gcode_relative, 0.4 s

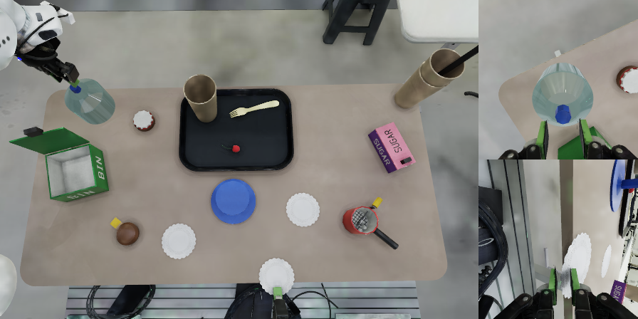R 159 -112 2, 83 1 -56, 55 0 83, 20. L 717 445 174, -1 1 -100, -36 -93 0, 42. Camera 314 -17 875, 25 1 -97, -1 -100 -1

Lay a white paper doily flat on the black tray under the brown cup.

T1 G91 G1 X0.3 Y-0.5 Z0.4 A0.0 B0.0 C0.0 S20.2
T2 G91 G1 X0.0 Y0.0 Z0.0 A0.0 B0.0 C0.0 S41.5
